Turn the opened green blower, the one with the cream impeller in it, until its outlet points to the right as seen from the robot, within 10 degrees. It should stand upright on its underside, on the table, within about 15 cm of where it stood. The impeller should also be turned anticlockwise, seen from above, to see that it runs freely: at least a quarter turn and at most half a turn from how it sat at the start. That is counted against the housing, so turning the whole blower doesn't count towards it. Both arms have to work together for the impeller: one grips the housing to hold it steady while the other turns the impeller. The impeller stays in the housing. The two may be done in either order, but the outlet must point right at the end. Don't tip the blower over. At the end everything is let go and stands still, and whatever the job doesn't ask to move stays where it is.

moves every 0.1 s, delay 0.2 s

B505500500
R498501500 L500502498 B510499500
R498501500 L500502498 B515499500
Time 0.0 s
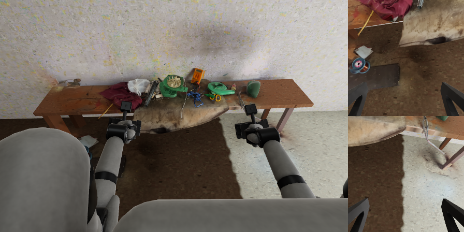C546 R590658381513566574597478502089e578603265 L446655383486567573598519501089e458602267

L500502499 B518498500
R498501500 B519498500
R498501500 L501502499 B519498500
B519498500
B519498500
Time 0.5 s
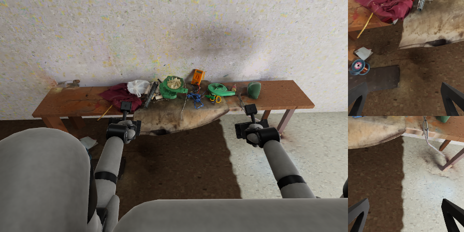C546 R590658381513566574597478502089e578603265 L446655383486567573598519501089e458602266

B519497500
B518497500
B518497500
B518498500
B519498500
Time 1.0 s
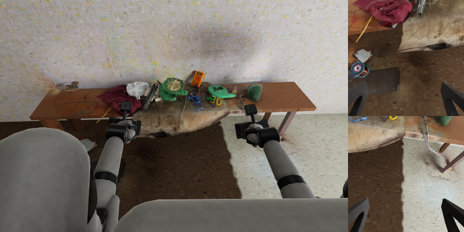C546 R590658381513566574597478502089e578603265 L446655383486567573598519501089e458602266

B519498500
B519498500
B519497500
B519497500
B519497500
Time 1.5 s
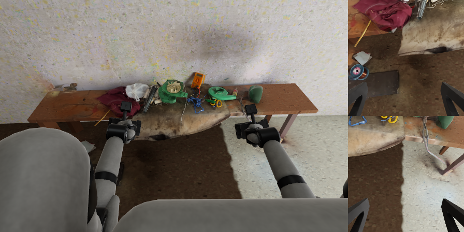C546 R590658381513566574597478502089e578603265 L446655383486567573598519501089e458602266

B519498500
B519498500
B519498500
B519497500
B519497500
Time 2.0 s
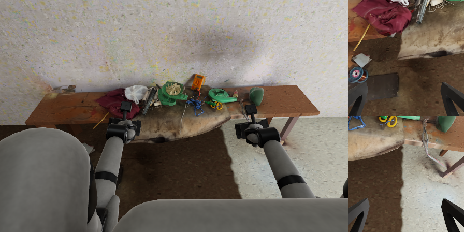C546 R590658381513566574597478502089e578603265 L446655383486567573598519501089e458602266

B519497500
B519498500
B518498500
B518498500
B518498500
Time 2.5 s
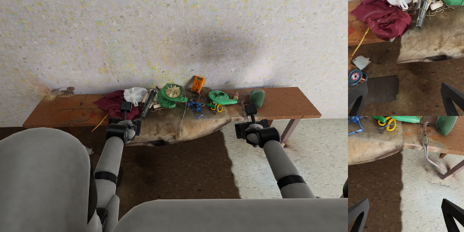C546 R590658381513566574597478502089e578603265 L446655383486567573598519501089e458602266

B519497500
B519497500
B519497500
B519497500
B519498500
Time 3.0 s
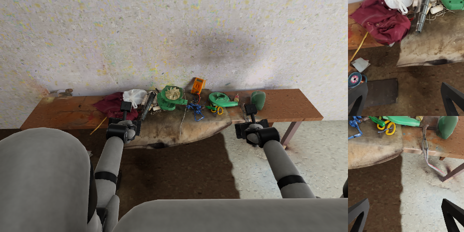C546 R590658381513566574597478502089e578603265 L446655383486567573598519501089e458602266

B519498500
B519498500
B519498500
B519497500
B519497500
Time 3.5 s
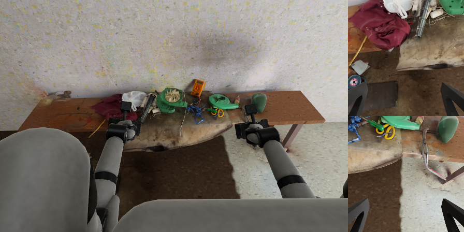C546 R590658381513566574597478502089e578603265 L446655383486567573598519501089e458602266

B519497500
B519498500
B519498500
B519498500
B519498500
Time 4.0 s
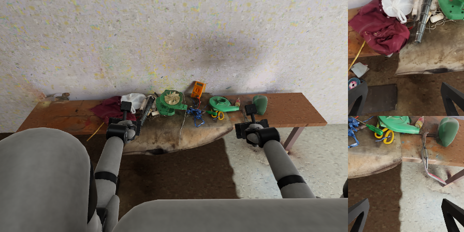C546 R590658381513566574597478502089e578603265 L446655383486567573598519501089e458602266

B519497500
B518497500
B518497500
B518498500
B519498500
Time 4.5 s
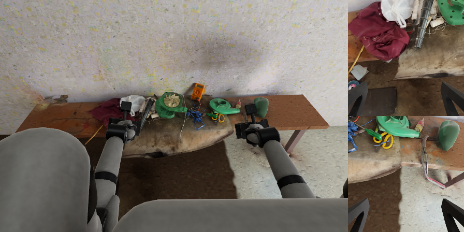C546 R590658381513566574597478502089e578603265 L446655383486567573598519501089e458602266

B519498500
B519497500
B519497500
B519497500
B519498500
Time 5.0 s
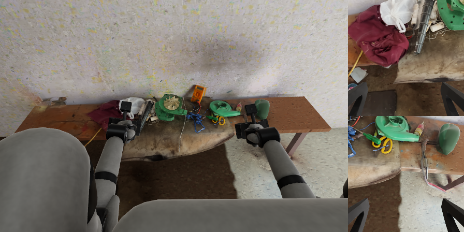C546 R590658381513566574597478502089e578603265 L446655383486567573598519501089e458602266

B519498500
B519498500
B519498500
B519497500
B519497500
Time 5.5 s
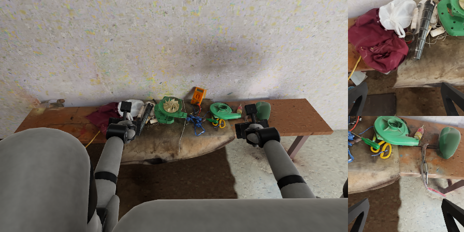C546 R590658381513566574597478502089e578603265 L446655383486567573598519501089e458602266

B519497500
B519497500
B519498500
B518498500
B518498500
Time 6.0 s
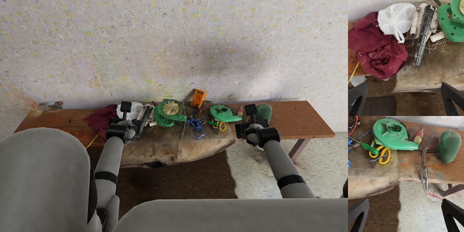C546 R590658381513566574597478502089e578603265 L446655383486567573598519501089e458602266

B518498500
B519497500
B519497500
B519497500
B519498500
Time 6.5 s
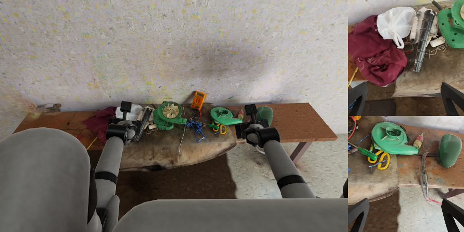C546 R590658381513566574597478502089e578603265 L446655383486567573598519501089e458602266

B519498500
B519498500
B519498500
B519497500
B519497500
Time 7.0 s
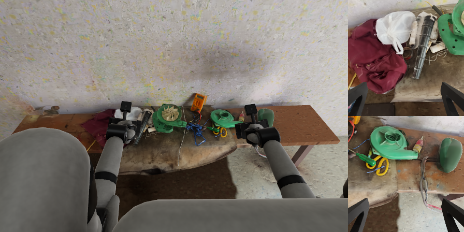C546 R590658381513566574597478502089e578603265 L446655383486567573598519501089e458602266

B519497500
B519498500
B519498500
B519498500
B519497500
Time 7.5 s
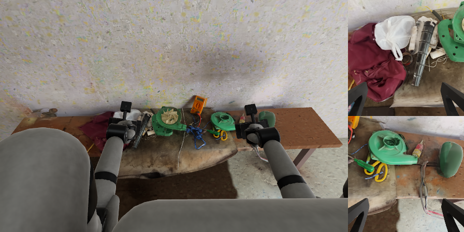C546 R590658381513566574597478502089e578603265 L446655383486567573598519501089e458602266

B518497500
B518497500
B518498501
B519498500
B519498500
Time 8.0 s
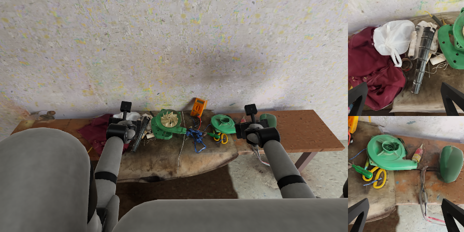C546 R590658381513566574597478502089e578603265 L446655383486567573598519501089e458602266

B519498500
B519497500
B519497500
B519497500
B519497500
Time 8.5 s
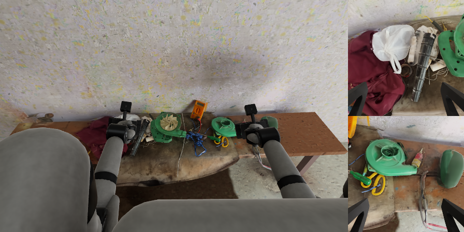C546 R590658381513566574597478502089e578603265 L446655383486567573598519501089e458602266

B519498500
B519498500
B519498500
B519498500
B519497500
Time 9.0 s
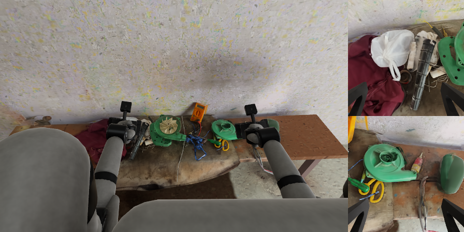C546 R590658381513566574597478502089e578603265 L446655383486567573598519501089e458602266

B519497500
B519497500
B519498500
B518498500
B518498500
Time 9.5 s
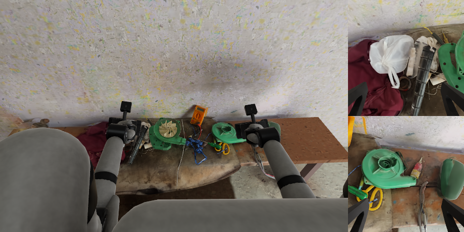C546 R590658381513566574597478502089e578603265 L446655383486567573598519501089e458602266

B518497500
B519497500
B519497500
B519498500
B519498500
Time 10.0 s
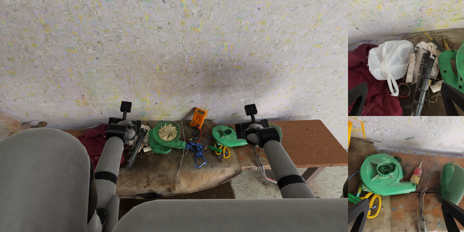C546 R590658381513566574597478502089e578603265 L446655383486567573598519501089e458602266

B519498500
B519498500
B519497500
B519497500
B519497500
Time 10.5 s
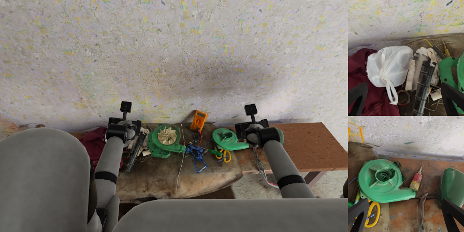C546 R590658381513566574597478502089e578603265 L446655383486567573598519501089e458602266

B519498500
B519498500
B519498500
B519497500
B519497500
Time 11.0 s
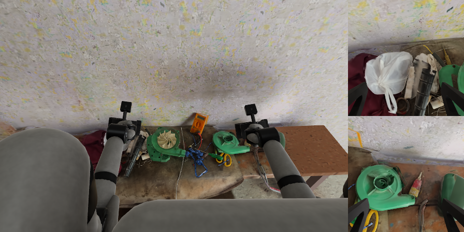C546 R590658381513566574597478502089e578603265 L446655383486567573598519501089e458602266

B519497500
B519498500
B518498500
B518498500
B518498500
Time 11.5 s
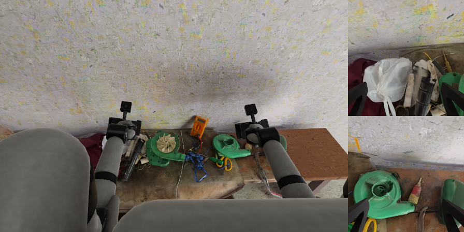C546 R590658381513566574597478502089e578603265 L446655383486567573598519501089e458602266

B519497500
B519497500
B519497500
B519498500
B519498500
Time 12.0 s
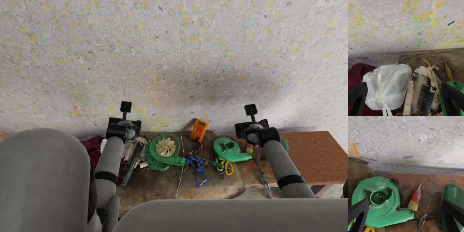C546 R590658381513566574597478502089e578603265 L446655383486567573598519501089e458602266

B519498500
B519497500
B519497500
B519497500
B514498500
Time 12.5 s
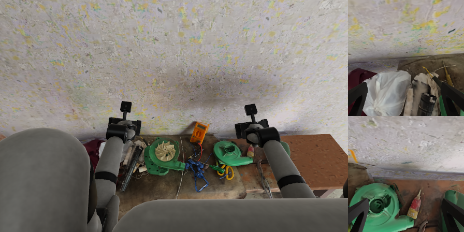C546 R590658381513566574597478502089e578603265 L446655383486567573598519501089e458602266

B509499500
hold
hold
hold
hold
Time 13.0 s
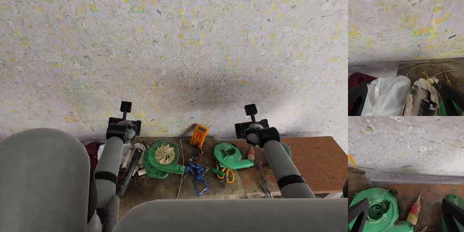C546 R590658381513566574597478502089e579603264 L446655383486567573598519501089e458602266

R493499496500496501500 L502498498498504501500
R485498493500492502500 L504496497496508502500
R476499488500488502500 L506493496494513503495
R471501484500485503500 L507490497494516504495
R469502482500484503494 L506488496494517505494
R471500483500484503494 L505490495493517505500
R469498484500484503494 L505490495493516505495
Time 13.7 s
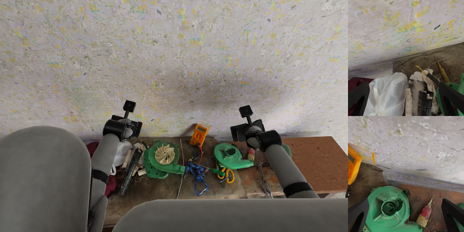C546 R580656377498566575596481519088e583603259 L450654381498573568596522480084e450599266

R470497485501484503500 L505489496494516506500
R469498484501484504500 L506488496494517505495
R470499483500484503500 L505489495493517505500
R469499483500484503495 L503489496493516506495
R469497484501484503495 L505488496493516505500
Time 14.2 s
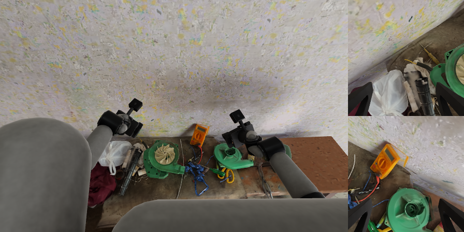C546 R565655370474564572588486545081e590601253 L455650378512581557583524449076e439589268

R470497484501484503495 L505488497494516505495
R469498483500483503500 L504489497494516505500
R470497484500484503500 L506489497494517505495
R470496485501484503500 L504489497493516505500
R470493487502484503495 L503489496493516505495
